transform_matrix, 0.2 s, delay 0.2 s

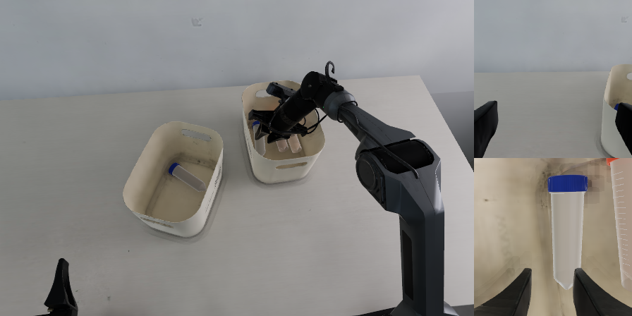R 501 -160 70, 15 42 -89, -16 -88 -45, 35. L 186 294 260, 99 -4 -12, -5 -100 -6, 99. Camera 46 -1 733, 51 -9 -85, -18 -98 0
right matrix: 0.974 -0.164 0.154 0.501 -0.215 -0.880 0.423 -0.160 0.066 -0.446 -0.893 0.070; gripper: 0.035
left matrix: 0.114 -0.048 0.992 0.186 -0.069 -0.997 -0.040 0.294 0.991 -0.064 -0.117 0.260; gripper: 0.099

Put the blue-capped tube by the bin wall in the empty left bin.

right matrix: 0.993 -0.066 0.099 0.502 -0.105 -0.877 0.468 -0.157 0.056 -0.475 -0.878 0.041
left matrix: 0.114 -0.048 0.992 0.186 -0.068 -0.997 -0.040 0.294 0.991 -0.063 -0.117 0.260
